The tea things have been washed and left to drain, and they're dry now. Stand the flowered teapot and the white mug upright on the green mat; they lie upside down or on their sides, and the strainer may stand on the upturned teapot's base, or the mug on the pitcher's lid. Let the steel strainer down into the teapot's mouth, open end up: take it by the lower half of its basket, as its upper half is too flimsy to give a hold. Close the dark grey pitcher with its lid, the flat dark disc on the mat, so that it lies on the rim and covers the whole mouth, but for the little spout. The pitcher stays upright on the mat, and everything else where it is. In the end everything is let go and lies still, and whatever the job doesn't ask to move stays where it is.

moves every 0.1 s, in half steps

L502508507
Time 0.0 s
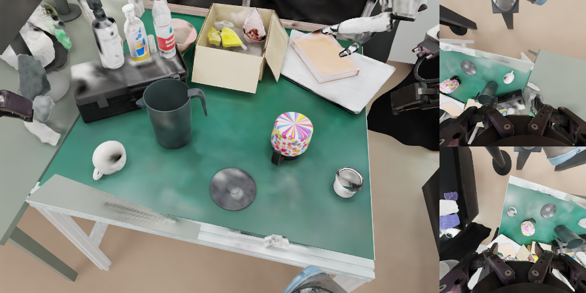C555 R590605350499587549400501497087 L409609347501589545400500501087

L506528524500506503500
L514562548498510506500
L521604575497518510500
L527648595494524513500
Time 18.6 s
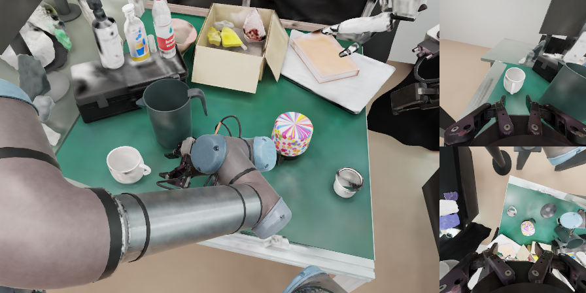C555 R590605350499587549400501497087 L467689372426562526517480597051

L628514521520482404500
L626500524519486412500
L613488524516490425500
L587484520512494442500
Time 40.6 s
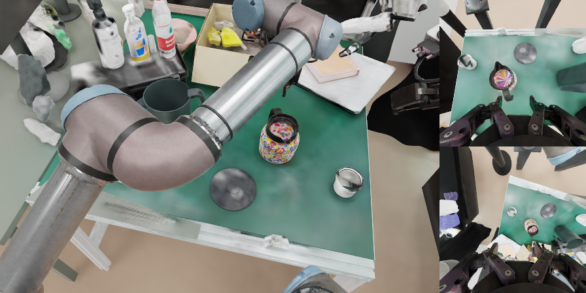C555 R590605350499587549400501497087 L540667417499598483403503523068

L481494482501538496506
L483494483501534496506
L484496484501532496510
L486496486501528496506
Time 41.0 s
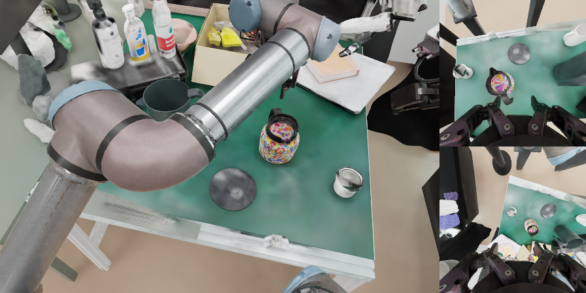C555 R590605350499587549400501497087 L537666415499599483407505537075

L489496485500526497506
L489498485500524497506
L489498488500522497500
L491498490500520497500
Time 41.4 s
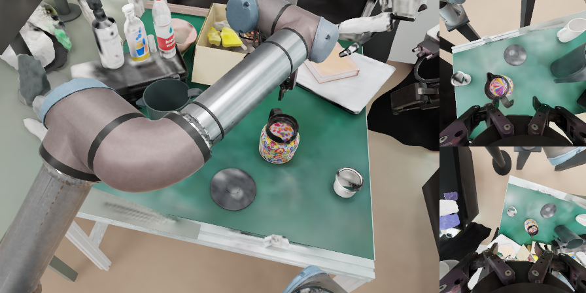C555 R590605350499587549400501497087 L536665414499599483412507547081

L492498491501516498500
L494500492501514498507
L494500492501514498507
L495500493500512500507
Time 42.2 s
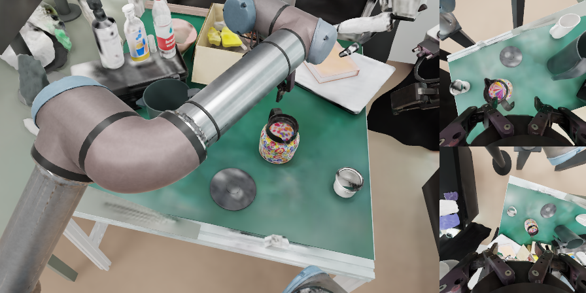C555 R590605350499587549400501497087 L534665412498599484418508556087

L495500493500512497500
L495500493501512498500
L495500493501512498500
L495500493501512498500
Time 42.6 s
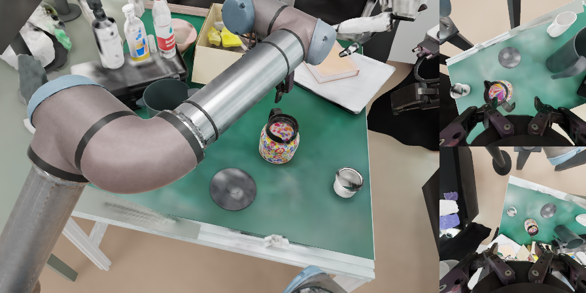C555 R590605350499587549400501497087 L533664412498599484421508560087

L494500495500510500500
L497500495500508500500
L498500496
hold
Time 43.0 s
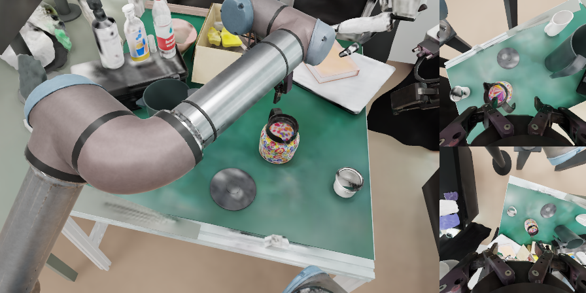C555 R590605350499587549400501497087 L533664411498599484423508563087

hold
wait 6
L501506498500502500500
L501520493500512497500
L501540483501526496500
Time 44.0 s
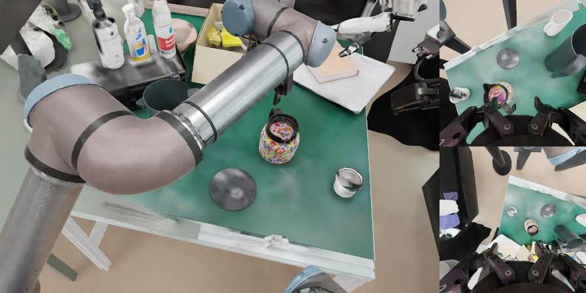C555 R590605350499587549400501497087 L533665410497599484424508565087

L500566469501542493500
L497592453502558491500
L490616437502572488500
L480634418502584488500
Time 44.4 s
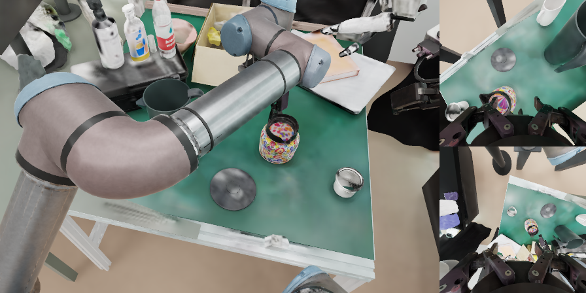C555 R590605350499587549400501497087 L532675405497599485441510580087

L467644402502592486500
L453650388502596486500
L441648378502598486500
L430640371503594487500
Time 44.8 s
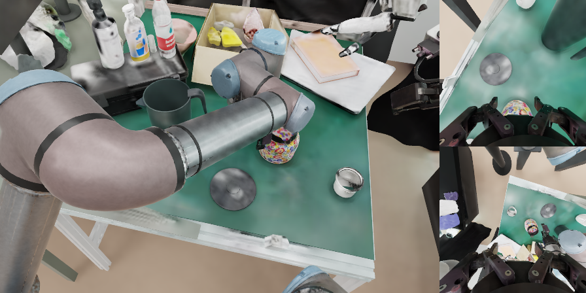C555 R590605350499587549400501497087 L528693393498599487477512596087

L423628374502590488500
L424610382502580491500
L431588398501566493500
L446564424502548494500
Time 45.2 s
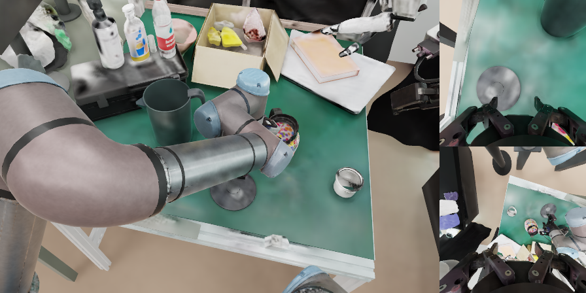C555 R590605350499587549400501497087 L519707379497599488511512599087

L464540449501532496500
L479524472501518498500
L489512485501510498500
L495506493
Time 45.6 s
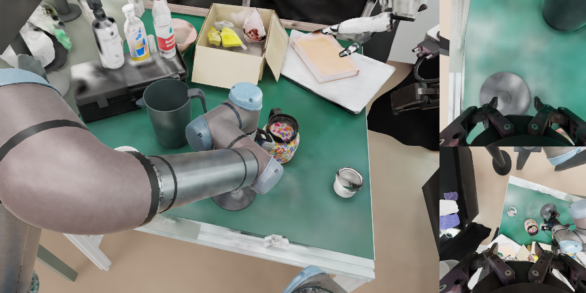C555 R590605350499587549400501497087 L515711374497599489521511597087

hold
hold
hold
hold
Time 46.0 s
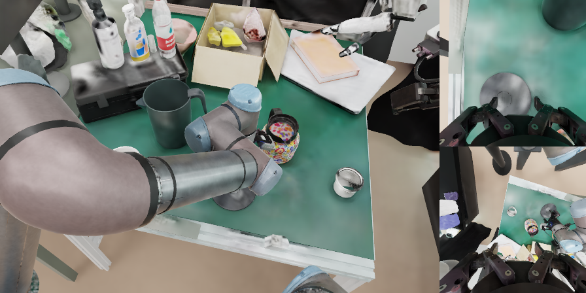C555 R590605350499587549400501497087 L515711374498599489522511597087

hold
L502502501
L502504501
L502506501
L502508501
L500510500
L500510500
L500510500
L500510500
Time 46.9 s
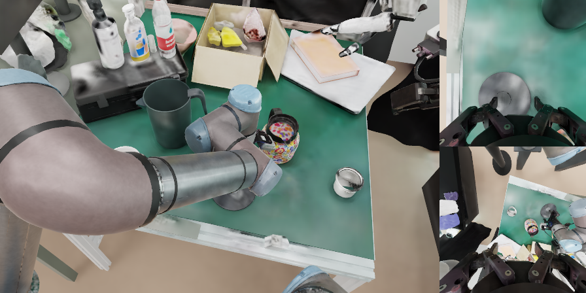C555 R590605350499587549400501497087 L516712374498599490522511597087

L498512499
L498512499
L498510499
L498510499
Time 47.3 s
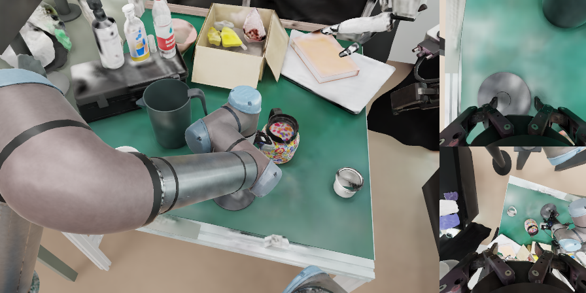C555 R590605350499587549400501497087 L516713374498599490522511597087

L498508499
L498508499
L498508499
L498508499
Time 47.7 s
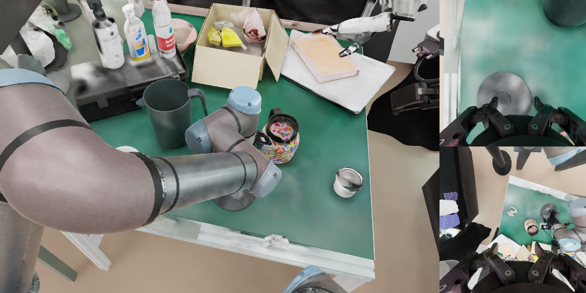C555 R590605350499587549400501497087 L516713374498599490522511597087

L498506499
L498506499
L500504500
hold
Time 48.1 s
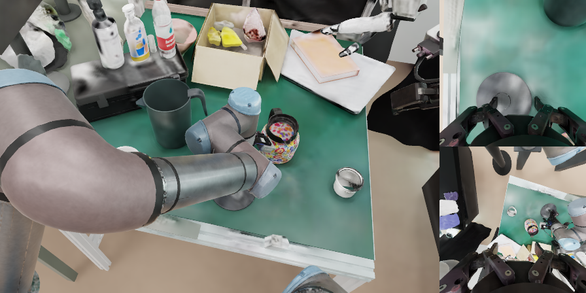C555 R590605350499587549400501497087 L515714374498599489522511597087

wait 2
L500498497
L498498496
L498496490
L496496483
L493496474
L493496468
L493496465
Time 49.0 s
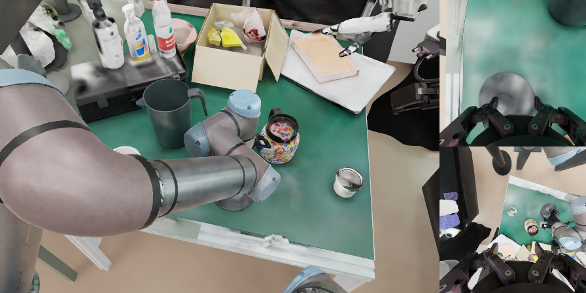C555 R590605350499587549400501497087 L515714371497599489522511597087

L493496465
L493496468
L496496471
L496496473
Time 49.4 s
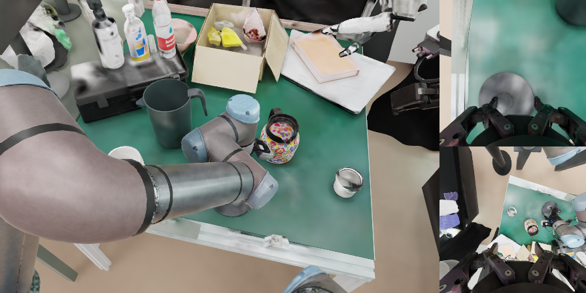C555 R590605350499587549400501497087 L514714367497599489522511597087

L496496473
L495498475
L496498476
L497498482
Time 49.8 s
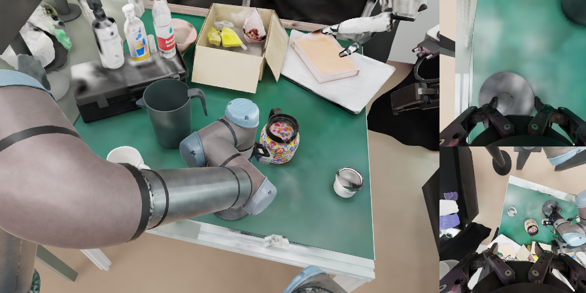C555 R590605350499587549400501497087 L513714364497599489522511597087

L497498482
L497498485
L497498485
L497498485
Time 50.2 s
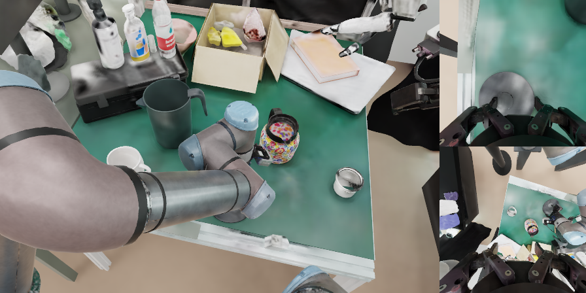C555 R590605350499587549400501497087 L513714363498599489522511597087

L497498485
L497498485
L496498486
L497498487
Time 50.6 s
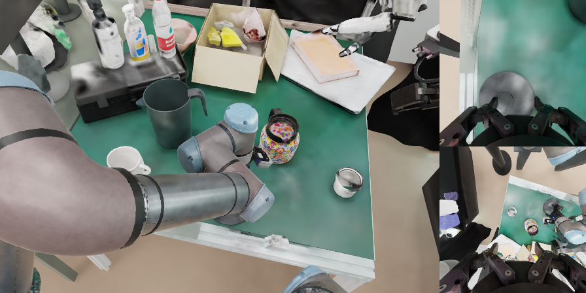C555 R590605350499587549400501497087 L513714361498599489522511597087

L498498490
L498498490
L498498490
L498498490
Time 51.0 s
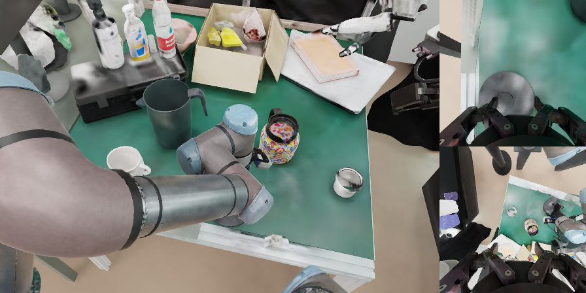C555 R590605350499587549400501497087 L512714360498599489522511597087

L498498490
L499498492
L499498492
L499498492
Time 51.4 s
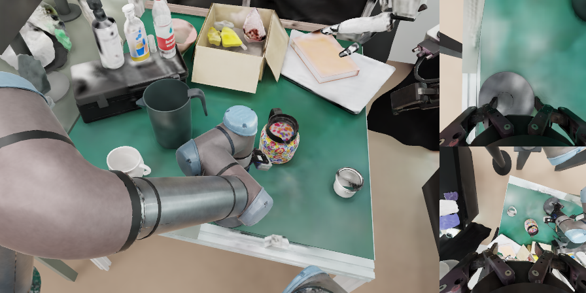C555 R590605350499587549400501497087 L512714359498599489522511597087

L499498492
L499498492
L498498490
L498498493
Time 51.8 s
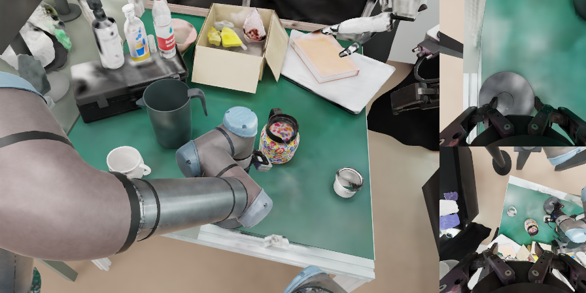C555 R590605350499587549400501497087 L512714358498599489522511597087

L498498493
L498498496
L498498496
hold
hold
L498498496
L499498494
L499498494
L498498496
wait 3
L500498497
L499498494
L499498494
L499498494
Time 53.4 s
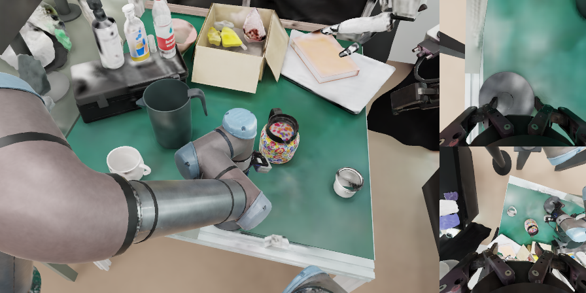C555 R590605350499587549400501497087 L512714357498599490522511597087

L500498497
L500498497
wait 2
L500498497
hold
R497508500500502500500
R484528500500508503500
R467558502501516506500
R448590501502526510500
R429620498503534513500
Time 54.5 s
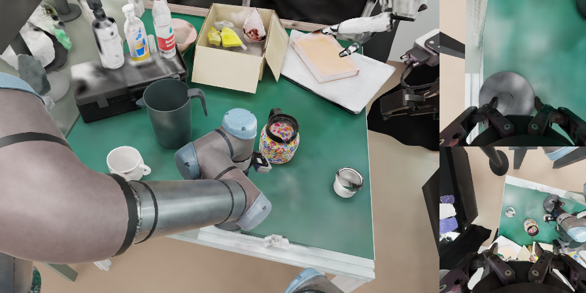C555 R587611351500587549400498503087 L512714357498599490522511597087

R415640492504540517500
R408650486506542518500
R409648479507542519500
R418632476507538516500
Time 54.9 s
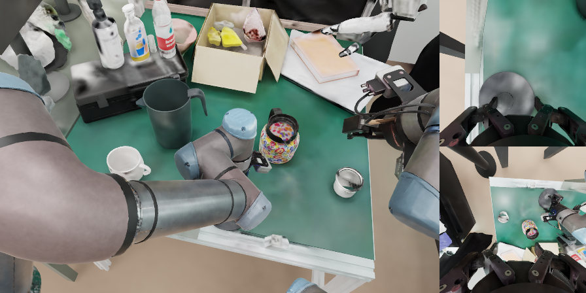C555 R577629349502586550402491520087 L512714357498599490522511597087

R437602479507530514500
R457568485505520509500
R475540490503512505500
R487520494500506503500
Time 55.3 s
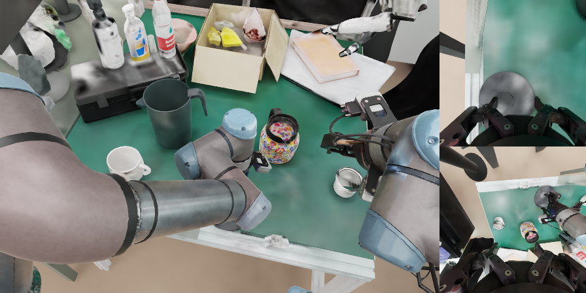C555 R571638347504585552405486529087 L512714357498599490522511597087

R494510498
R498504499
hold
hold
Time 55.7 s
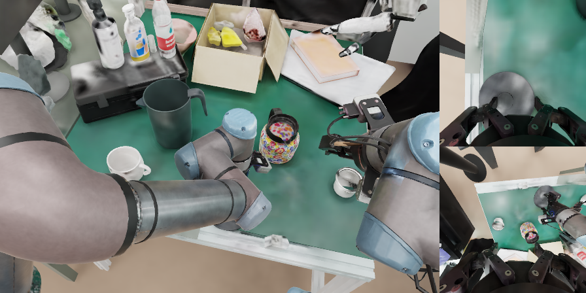C555 R570639347504585552406486530087 L512714357498599490522511597087

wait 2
R497508500499502504500
R492530501492508516500
R483562502479518535500
R470600501464532556500
R457630495446548577500
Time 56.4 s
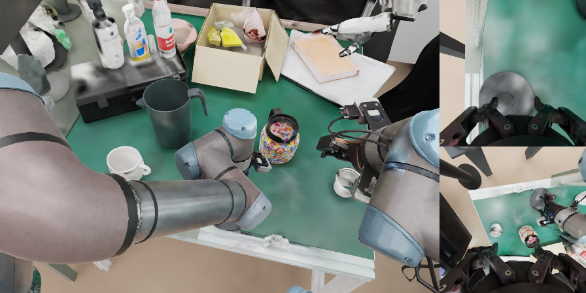C555 R568646347496589545410477538087 L512714357498599490522511597087

R442650488429564595500
R429656480413580607500
R415648474400592614500
R408632470387602617500
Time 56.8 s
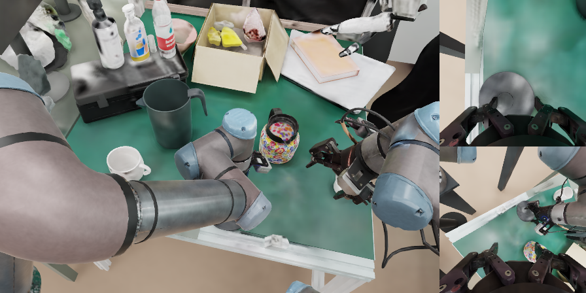C555 R560665345466592519441463572087 L512714357498599490522511597087

R405610470377608614500
R408584476371608608500
R418560483369604601500
R430540494372594591500
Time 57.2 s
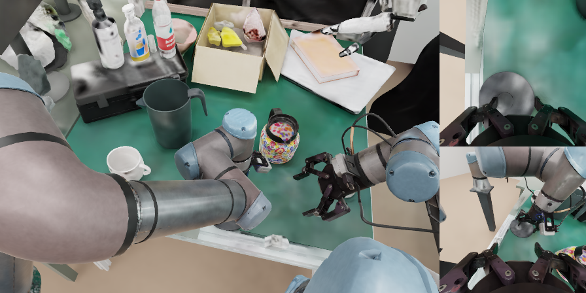C555 R549677342430571499493494600087 L512714357498599490522511597087

R446524502382580579500
R461514509401564563500
R475506511425546547500
R485502508452530530500
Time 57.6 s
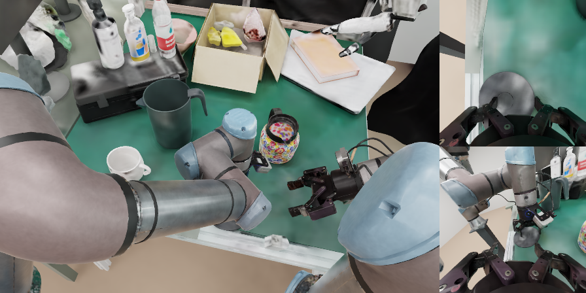C555 R543680342412547496516538591087 L512714357498599490522511597087

R494500508473518517500
R498500506487510510500
R500498503495506503500
hold
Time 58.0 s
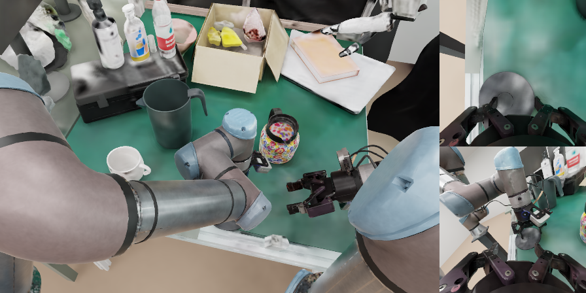C555 R542680342409542497519547586087 L512714357498599490522511597087

hold
hold
hold
hold
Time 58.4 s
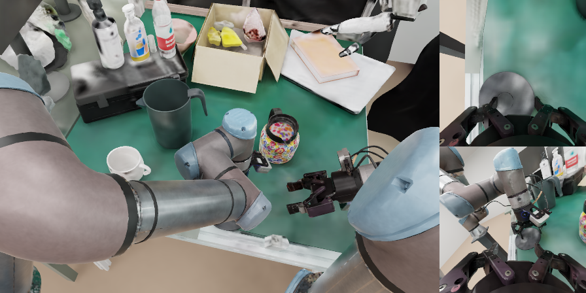C555 R542680342409542498520547586087 L512714357498599490522511597087

hold
R492504501500498500460 L500498497
R484508500500498500460 L498498496
R477512499500498500460 L499492494
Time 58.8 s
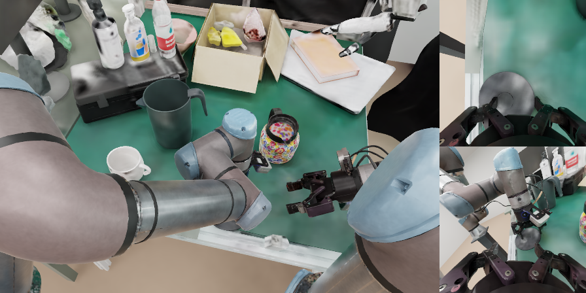C555 R542680342409542498519547586082 L512714357498599490522511597087

R473514498 L499486494
R473514498500500500460 L499474494
R474512500500500500471 L498464493
R476512501500500500485 L499458492
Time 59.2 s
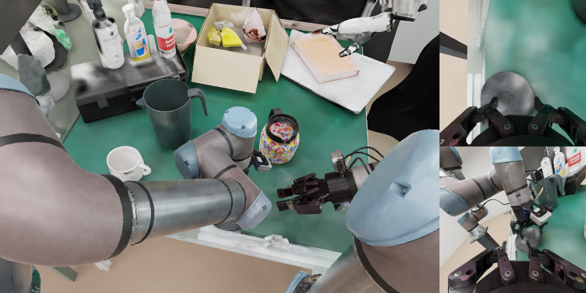C555 R539681342409542498519547586043 L512712357498599490522510597087

R479510501500500500485 L499454489
R482510500500500500492 L499454486
R484508500 L497452485
R486508498 L496452483
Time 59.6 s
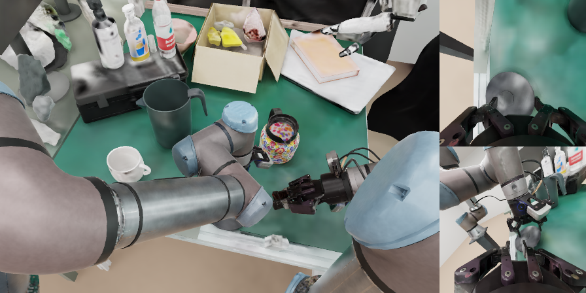C555 R536682342409542498520547586032 L512706356498599490522510597088

R486506498 L496454483
R487506500 L495454481
R487506500 L495456478
R487506500 L495456475
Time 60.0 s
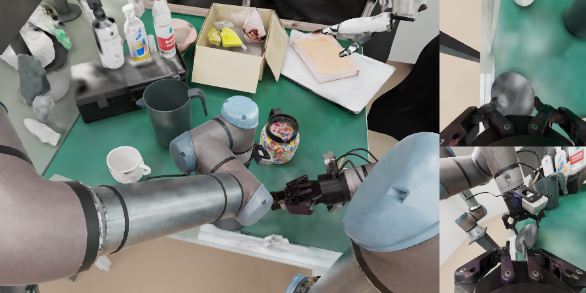C555 R535683342409542498520547586032 L511701355498599490522510597088

R487508500 L495456472
R487508500 L493456471
R488506498 L495464475
R488506498 L495466472
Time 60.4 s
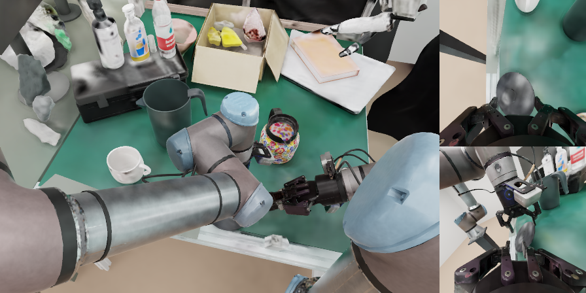C555 R534684342409542498520547586032 L511696352498599490522510597088

R488506498 L493468471
R490506499 L493468468
R490506499 L491468467
R490506499 L493470468
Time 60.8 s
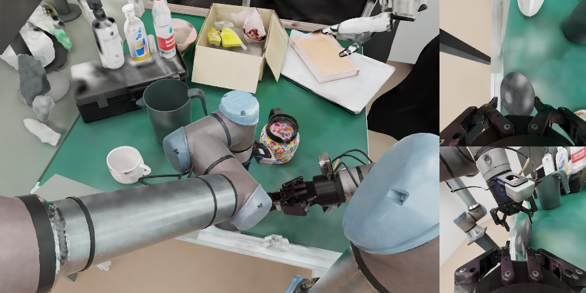C555 R533684342409542498520547586032 L510692349498600490522510597088

R490506499 L493472468
R492504501 L493478474
R492504501 L493482474
R492504501 L494484476
